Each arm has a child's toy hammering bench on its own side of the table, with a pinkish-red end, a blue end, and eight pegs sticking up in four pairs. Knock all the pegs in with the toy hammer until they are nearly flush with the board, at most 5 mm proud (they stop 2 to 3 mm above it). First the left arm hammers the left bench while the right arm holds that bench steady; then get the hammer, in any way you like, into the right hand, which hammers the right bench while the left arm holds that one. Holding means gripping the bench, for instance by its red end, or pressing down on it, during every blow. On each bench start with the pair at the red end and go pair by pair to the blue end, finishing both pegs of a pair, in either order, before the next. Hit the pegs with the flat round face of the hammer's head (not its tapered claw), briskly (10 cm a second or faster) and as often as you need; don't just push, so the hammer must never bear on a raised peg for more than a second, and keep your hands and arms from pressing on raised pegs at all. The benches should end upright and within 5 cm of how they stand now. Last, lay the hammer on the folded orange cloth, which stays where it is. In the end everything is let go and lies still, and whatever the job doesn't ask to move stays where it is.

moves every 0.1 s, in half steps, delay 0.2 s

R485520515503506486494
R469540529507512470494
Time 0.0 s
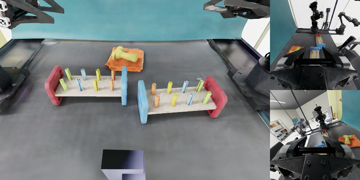C544 R543524341401503487489538592067 L457533346597525503504494400066

R458546542508516462500
R454544546508518462500
R456542546508516462500
R456542548508514462500
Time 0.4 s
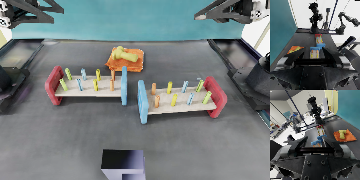C544 R538533345403522493502535594062 L457533346597525503504494400066

R456538550506512464500
R456536550506510464500
R458536550502510466500
R458534552499510468500
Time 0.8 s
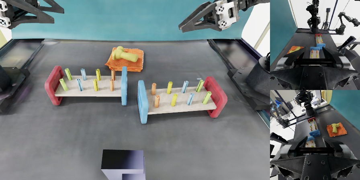C544 R531543353411546503517527595062 L457533346597525503504494400066

R458534552499508468500
R458534552501506468500
R460534552501504468500
R460530554501504470500
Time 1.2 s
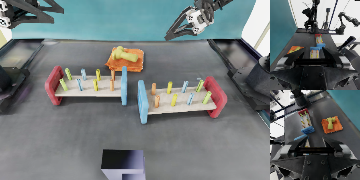C544 R524553362425566507526520594062 L457533346597525503504494400066

R459530556501502470500
R459530556501502470500
R459530556501502472500
R459528556501502472500
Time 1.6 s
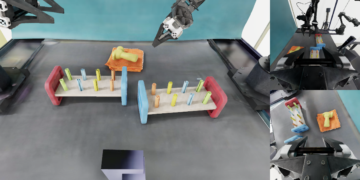C544 R518563371442581508531514594062 L457533346597525503504494400066

R459528558501500472500
R461528560501500472500
R472508541503500484500
R474504537503502486500
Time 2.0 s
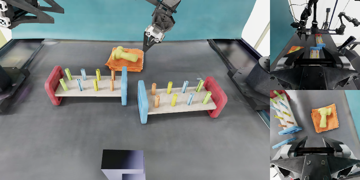C544 R512572379460591507533507594062 L457533346597525503504494400066

R472502535503502486500
R474504537501502486500
R483492529500502494500
R483488525502502496500
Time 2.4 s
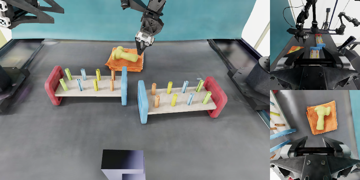C544 R508578385473596507533502595062 L457533346597525503504494400066

R481486525502502496500
R481486523502502496500
R485484521
R485482521502502500500
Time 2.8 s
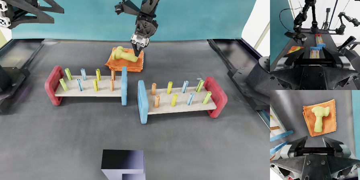C544 R506582388480598507533500595062 L457533346597525503504494400066

R485482521502502500500
R485480519502502498500
R487480519
R489476516
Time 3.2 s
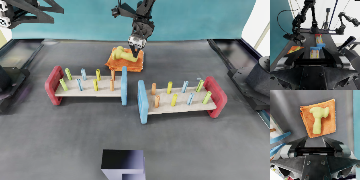C544 R505584390484599506533499594062 L457533346597525503504494400066

R491472512504502504500
R492470510504502506500
R492468510504502506500
R490468508502502506500
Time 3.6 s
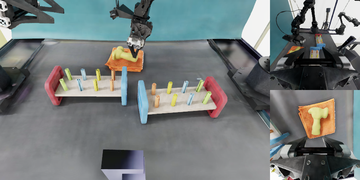C544 R505585392486599506533498595062 L457533346597525503504494400066

R490470508502502506500
R494474506502502506500
R496476504502502506500
R498480504
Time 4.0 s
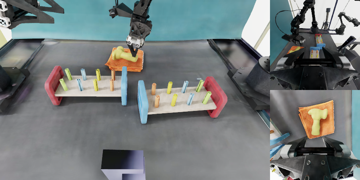C544 R504584392486599507533498595062 L457533346597525503504494400066

R498488502
R500496502
hold
hold
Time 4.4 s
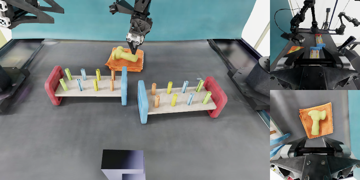C544 R504582393484598508533498594062 L457533346597525503504494400066

hold
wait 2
R494520502
R488536503502500500500
R490548506
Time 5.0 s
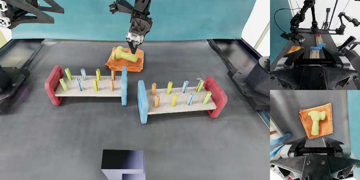C544 R503581393483598508533498594062 L457533346597525503504494400066

R494544504
R496540502
R496540500500500496500
R496540500
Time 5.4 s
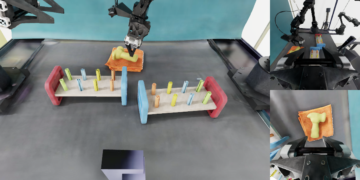C544 R501585394482598509534498594062 L457533346597525503504494400066

R498536500
R498532500
R496534498
R496534500
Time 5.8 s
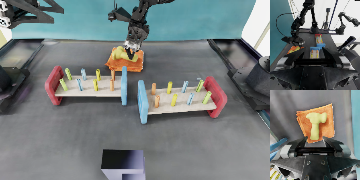C544 R501589394482598509534497594062 L457533346597525503504494400066

R498528500
R498522498
R500518498
R500518498
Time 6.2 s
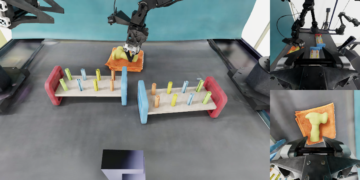C544 R500592395482598509534497594062 L457533346597525503504494400066

R500516498
R500516498
R500514498
R500510498
R500506498
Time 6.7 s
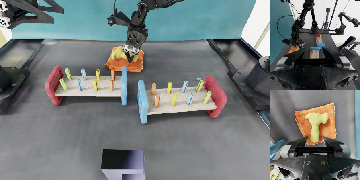C544 R500593395483598509534497594062 L457533346597525503504494400066

R500504498
hold
hold
hold
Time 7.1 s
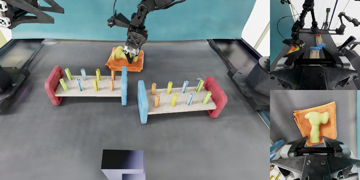C544 R500594395483598509534497594062 L457533346597525503504494400066

hold
R500500498500500500460 L500500500500500500486
R500500498500500500460 L500500500500500500486
R500500498500500500460 L500500500500500500492
R500500498500500500463
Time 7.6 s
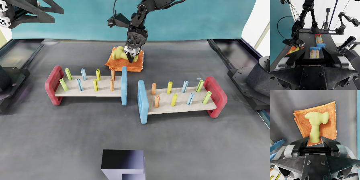C544 R500594395483598509534497594043 L457533346597525503504494400057

R500500498500500500463
R500500498500500500463
L501504516490490504500
L501508532480482505500
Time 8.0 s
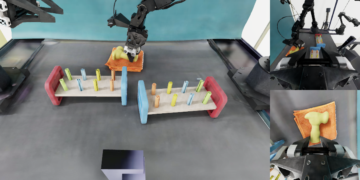C544 R500594395483598509534497594038 L457533346597525503504494400053

R500470500 L502508542478476507500
R500438500 L504504544480476507500
R498430500 L504498534488482505500
R482424497501502514490 L506496538486478505500
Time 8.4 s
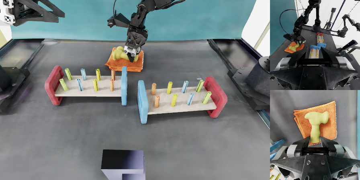C544 R501593394485598509534497594038 L457536350595529508514481403053

R474430491501506526490 L506498544480472505500
R465438484500508538490 L506498552478468505500
R461450478500510544490 L506498554480468507500
R459464476498510546490 L506498552480468507500
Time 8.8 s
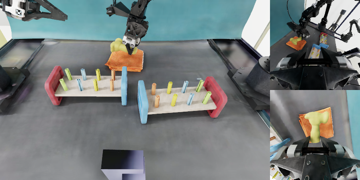C544 R498584394477597509536499593038 L457538356592536517530468410053

R459470474498510546490 L506498550478468507500
R459472476500510546490 L506498548480468505500
R459472476500510548490 L508498548480468505500
R459472476500512548490 L508500548482468505500
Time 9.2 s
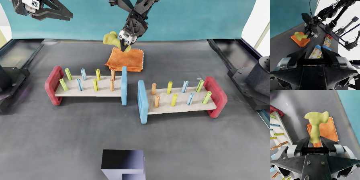C544 R491579390454588511541510591038 L458541364585545528548456424053

R461470478500512546490 L508498546482466505500
R461470476500512546490 L506498544482464505500
R461472476502514546490 L506498544482464505500
R463474478502516542490 L506500540484468505500
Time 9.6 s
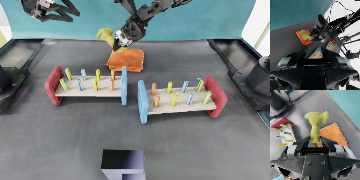C544 R484576385433573514543522588038 L458543371576554537565448444053

R471480481502514536490 L506496536488470503500
R479492485503512528490 L507494532492474502500
R488502493503508514490 L505490522498486500500
R492504496502506510490 L505488518498490500500
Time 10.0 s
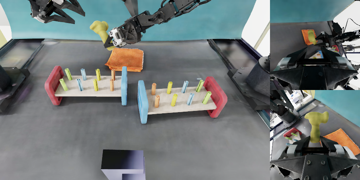C544 R477571381418554521543532585038 L459546377565562545576445465053

R492504496502506510490 L505488518498488500500
R490502496503508512490 L505490520496484500500
R490504492503508512490 L505490520496486500500
R490504490503506512490 L505490518498488500500
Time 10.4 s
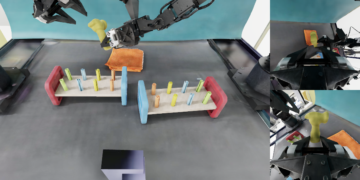C544 R475570380415546525544535583038 L459547379560564547579445474053

R492504494504506510490 L505488518498488500500
R498506498502504506490 L503486514500492498500
R502508502 L504484510
R504508504 L502484510
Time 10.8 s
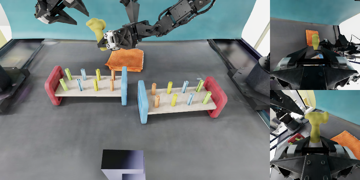C544 R472569378413540529544538582038 L460548381556567549582445482053

R504508504 L502484510
R506508504 L502484510
R504506504 L502486506
R502504502 L502490504
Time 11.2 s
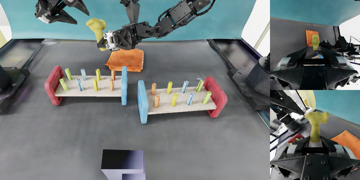C544 R472569378413539529544538581038 L460547381556567549582445483053

L500494502
hold
hold
hold
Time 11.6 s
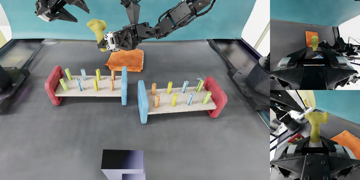C544 R473570378413539529544538581038 L460546382556566550581445482053

hold
L512514511502500502500
L521524519504502502500
L525530523504502502500
L517520515
L513518513
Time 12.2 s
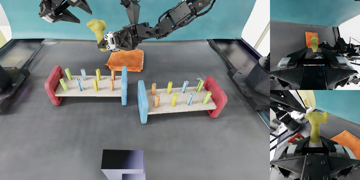C544 R473570378413539529544538581038 L462548384556565551582445480053

L514516511
L513516513
L512516511
L510514508
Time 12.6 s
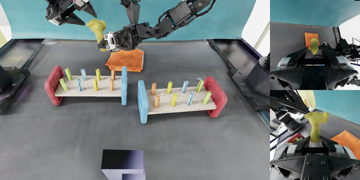C544 R473570378413539529544538581038 L465551386556565551582446479053

L510514508500500500500
L512512509
L508512506
L504508504
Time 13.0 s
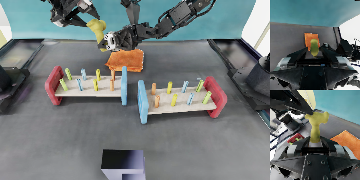C544 R473570378413539529544538581038 L467553388556565551582446479053

hold
hold
hold
hold
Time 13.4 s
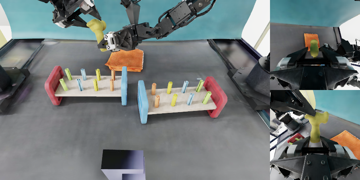C544 R473570378413539529544538581038 L467554389556565552581446479053

hold
hold
hold
L500500500500498500460
L498502500500498500460
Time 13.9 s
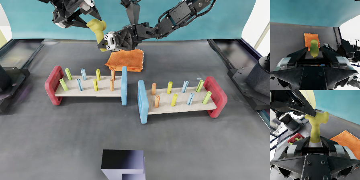C544 R473570378413539529544538581038 L467554389556565551582446479053

L498500500502500502461
L500500498502502502465
L500500498500500500465
L500500498500500500465
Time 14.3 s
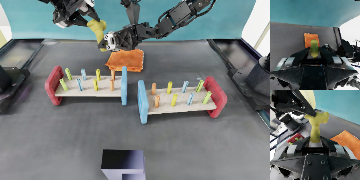C544 R473570378413539529544537581039 L467554389556565552581446480036

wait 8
R500502500500500500518
R500500500500500500518
R500500500500500500516
hold
hold
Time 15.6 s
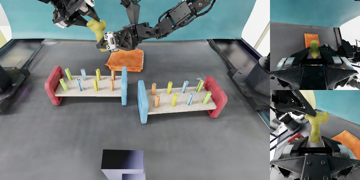C544 R473570378413539529544537582054 L467554389556565552582446480036

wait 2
R520490493
R541482486
R555468482 L497502488494498504490
R555458476 L493504476488496507490
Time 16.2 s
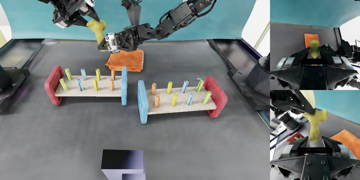C544 R475571378413540530545537581055 L467554389556565552582446480036

R547464470506490504500 L490504456477496513490
R538474464512480505500 L489500441471494517490
R528484459518470505500 L487500433465494518490
R520490459522466505500 L485498431461496518490
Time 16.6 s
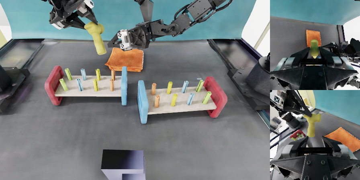C544 R484567374412539528543536583055 L466555384550572547585450486036

R512492462522464505500 L483498433459498518490
R512494466522464505500 L481498435459500518490
R511496472520464505500 L481498433461502520490
R511494472520464505500 L479500431461504520490
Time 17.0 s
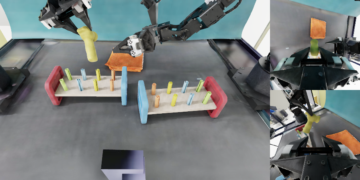C544 R487567367408536513524527593055 L462556373539587530591459499036

R513496473520464505500 L479498429461506520490
R511496470518464505500 L477498429459506520490
R511496470516464505500 L477498425461506522490
R513500471516464503500 L477500427461506524490
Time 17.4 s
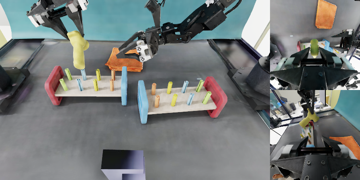C544 R488567361406533496502516599055 L458555361528596508596471504036

R511500484510476502500 L486500449475504517490
R509500486510478500500 L488498455477504513490
R509500486508480500500 L488498455477506515490
R509500486508480500500 L486498453477506517490
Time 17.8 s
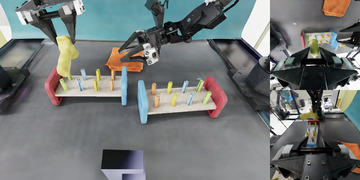C544 R490567356407533481483508598055 L454555351517598489598484506036

R502496492504488502500 L491498468483504511490
R500496496504490502500 L495498472486502507490
R498494496502490502500 L495500474488502507490
R498494498502490502500 L493498476488504509490
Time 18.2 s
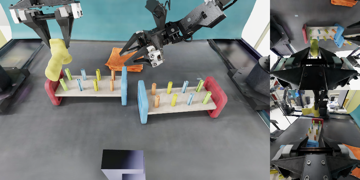C544 R492568353410535472472503596055 L452554345509597478600492505036

R498494500502492502500 L495498476488504507490
R496494500502494502500 L495498478490502508490
R496496500502494502500 L497498478490502508490
R496496500502494502500 L495498478490502508490
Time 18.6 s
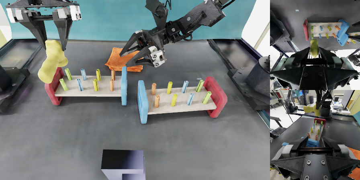C544 R493567352412535467465501594055 L450554341505596473600496504036

R496498502 L497498484492502506490
R496498504 L498500490494500504490
R496498504 L502500492
R494498506 L502500494
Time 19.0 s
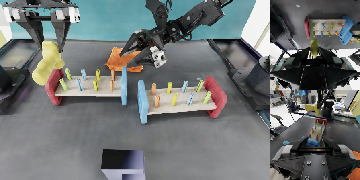C544 R493567351413535465462499592055 L449554339501595469600500503036

R494498506 L502500494
R494498506 L502500494
R496498506 L502500496
R498500504
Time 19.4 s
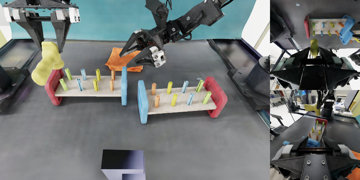C544 R493567351413535464462499592055 L449554339501595468600500503036

hold
hold
hold
hold
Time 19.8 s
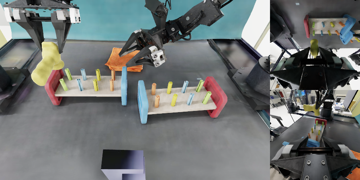C544 R492567351413535465462500593055 L449554338501594467600500503036

R500514498500498500460
R500526498498498502460 L500500498498500500490
R502536500500500502460
R502540500500500500478 L500502498496500502490
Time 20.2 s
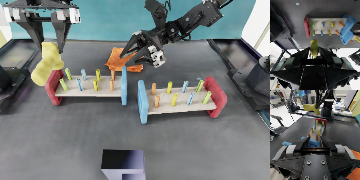C544 R492568351413534464462500593033 L449554338501594467600500503036

R504532500500500498494
R506530498
R506526498
R506530498
